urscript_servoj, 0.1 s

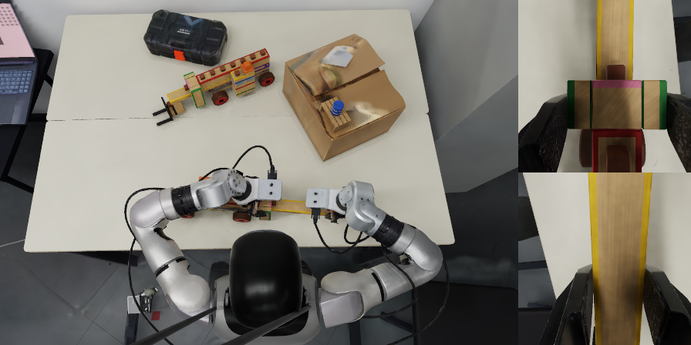R joints -49 -79 40 -35 16 59 69, 226 -173 81, 2 23 -97, 99 -11 -1, 31. L joints -91 50 -66 -18 -56 59 -40, 245 -8 116, -6 -51 -86, -99 10 0, 63. Camera 14 3 1034, 32 0 -95, -2 -100 -1
servoj([-0.8574, -1.3763, 0.6937, -0.6146, 0.2821, 1.0277, 1.2030]) # right
rq_move(158) # right
servoj([-1.5845, 0.8669, -1.1523, -0.3154, -0.9854, 1.0305, -0.6923]) # left
rq_move(59) # left

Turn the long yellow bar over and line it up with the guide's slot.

servoj([-0.8917, -1.3385, 0.7221, -0.6272, 0.2613, 1.0693, 1.2007]) # right
rq_move(255) # right
servoj([-1.5845, 0.8658, -1.1523, -0.3154, -0.9854, 1.0300, -0.6914]) # left
rq_move(184) # left
